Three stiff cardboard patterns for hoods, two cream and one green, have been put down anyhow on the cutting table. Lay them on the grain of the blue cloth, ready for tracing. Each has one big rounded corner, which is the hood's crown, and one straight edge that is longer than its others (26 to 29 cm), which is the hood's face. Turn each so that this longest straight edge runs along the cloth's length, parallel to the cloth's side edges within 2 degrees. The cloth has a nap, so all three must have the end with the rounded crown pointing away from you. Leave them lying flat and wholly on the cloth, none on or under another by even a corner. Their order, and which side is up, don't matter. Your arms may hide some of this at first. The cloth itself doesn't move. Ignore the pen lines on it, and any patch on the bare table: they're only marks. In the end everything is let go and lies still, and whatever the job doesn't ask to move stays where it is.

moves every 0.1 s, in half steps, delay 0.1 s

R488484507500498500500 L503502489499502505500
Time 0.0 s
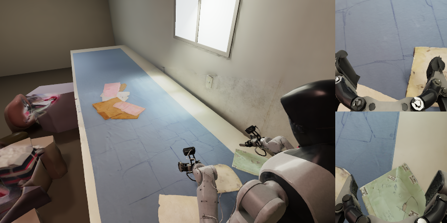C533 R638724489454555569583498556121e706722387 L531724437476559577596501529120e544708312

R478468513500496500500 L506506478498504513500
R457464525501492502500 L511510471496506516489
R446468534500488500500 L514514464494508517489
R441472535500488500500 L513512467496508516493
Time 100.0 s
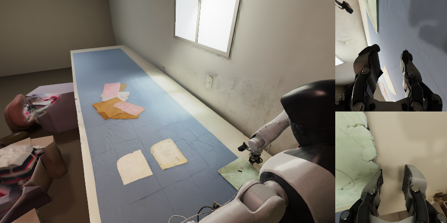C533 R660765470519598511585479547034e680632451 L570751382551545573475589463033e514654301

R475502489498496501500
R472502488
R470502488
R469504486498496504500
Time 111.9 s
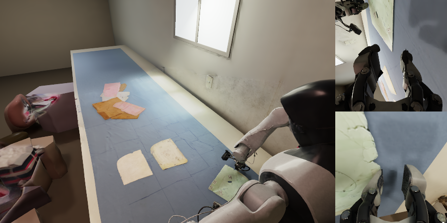C533 R628764457520596521568471567033e656635444 L570751382551545573475589463033e514654301

R472506472497494502500e476500486
R470506469495494503500
R463504464494492506500e482502490
R500500500500500500500
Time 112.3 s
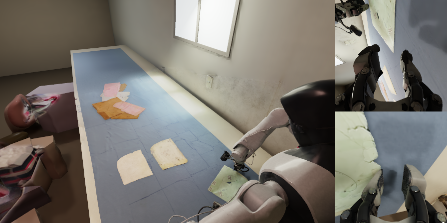C533 R627764456521595522567470568033e653635442 L570751382551545573475589463033e514654301

R500500500500500500500
hold
R497500495
hold
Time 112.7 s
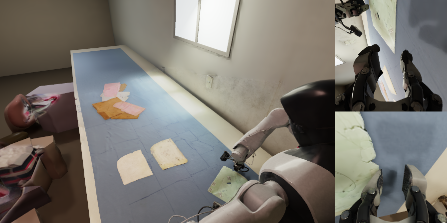C533 R626764456520595522567470568035e652634442 L570751382551545573475589463033e514654301

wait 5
R500502500498496501500
R502504503497490502500
R503504505495488503500
R505506504495488503500
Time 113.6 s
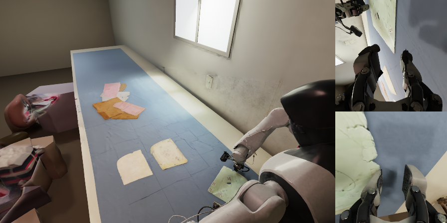C533 R626764456518596521564472572035e653634442 L570751382551545573475589463033e514654301

R505504504497492502500
R505502501
hold
hold
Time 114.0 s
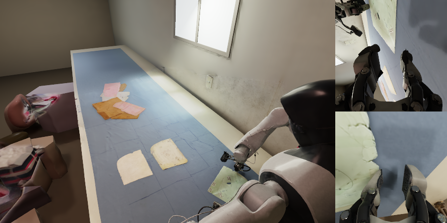C533 R626765456516597520561475575035e653634442 L570751382551545573475589463033e514654301

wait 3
R496500498
R490502492
R485502486
R482502481
R480502477
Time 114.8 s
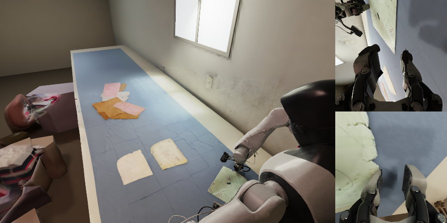C533 R625765455517597520561474575035e652634442 L570751382551545573475589463033e514654301

R481502479
R482502481500498500500
R484502481
R484504481
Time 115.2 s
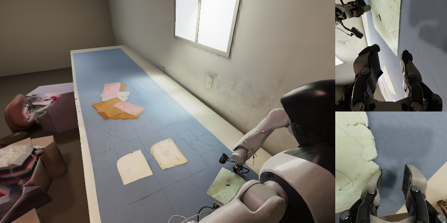C533 R623765452517596521561473575034e651634441 L570751382551545573475589463033e514654301

R485504483e502510503
R484504481497498502500e502510503
R482504478
R484504481
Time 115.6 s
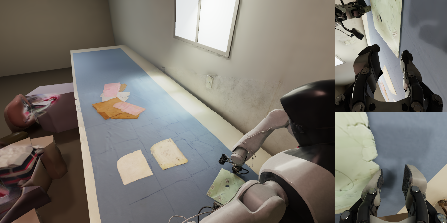C533 R621765451517596521560473575034e651635441 L570751382551545573475589463033e514654301

R488504484
R493504488
R493504488
R493504488
R493504488
R493504488
R493504488
R493504488
R493504488
R493504488
R493504488
R493504488
R493504488
R499484498 L504500500
R503464510 L509502499
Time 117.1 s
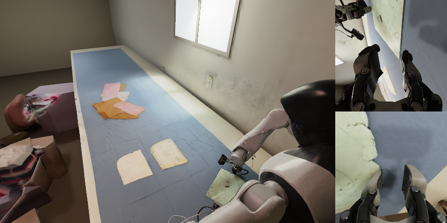C533 R620764450516597520560474576034e651635441 L570751382551545573474589463033e514655301

R516458539500500500512 L513504499500502500500
R522464561503500501512 L518504499
R527472561502502499507 L515504498499502498500
R526478559502502499514 L518504499499504498500
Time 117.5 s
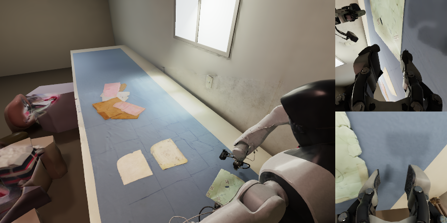C533 R624758457516597519560475576046e655629441 L572752382552545573474589463033e514656301

R525480566503502501513 L520506498
R529482569503502501508 L520506498
R528476567502502499513 L522506498500504500500
R526468564500504500512 L527508498
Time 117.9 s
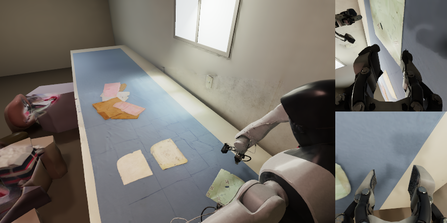C533 R629754469516597520560475576061e660626442 L576753381553545571473589463033e515658300

R522464566501504502507 L528506500500504500500
R525464566503502501512 L530506499
R527464565503502501512 L530508499502504499500
R527464565502502499507 L531508498501506497500
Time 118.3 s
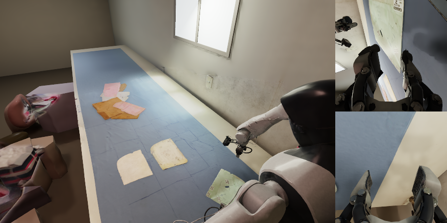C533 R634747481516597519561475575077e664623443 L581754381555546570472589464033e516662300

R527464565502502499513 L526510496
R525464566503502501512 L525508499500504500500
R527464565503504501507 L525508499
R527464565503504501513 L522508498500502500500
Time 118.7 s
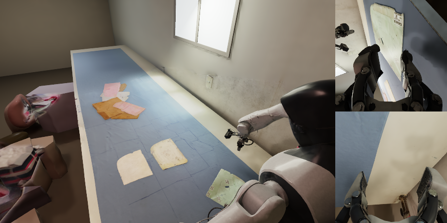C533 R640741493517597519561475575092e668622444 L587756381558545568471589465033e517666299

R527466565503502501512 L520506498500504500500
R526466564502502499507 L520506498
R525468557500502500512 L516506500
R522476550500502500511 L513504499
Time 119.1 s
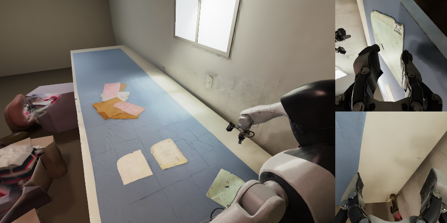C533 R645734506517597519562475574106e671622445 L591757380559545567470589466033e518669299

R520482542502502499507 L509504499500502500500
R514486531 L508504498
R510488524 L506504499
R507494517 L504502500
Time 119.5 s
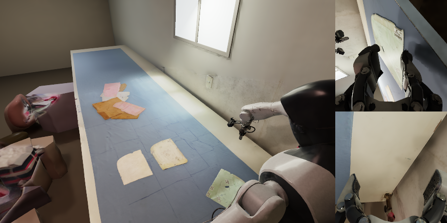C533 R648730513517597519562474574115e672624446 L593758380560545567470589466033e519670299

R507496512500502500505 L503502501
R507494512500502500505 L504502500
R506494515 L504502500
R505494513 L503502498
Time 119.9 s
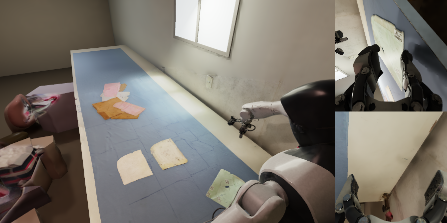C533 R649728516517597520563474573119e673625447 L593758380560545567470589466033e519671299

R507496512 L503502498
R507496512 L503502498
R505496509 L503502498
R503498505
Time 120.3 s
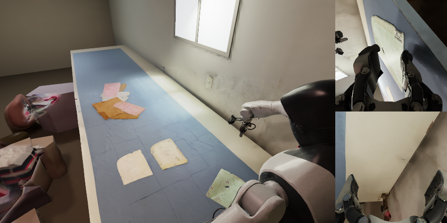C533 R650727518517597519563474573119e673625447 L594758380560545567470589467033e519671299

Le495500508
Le495498508
hold
hold
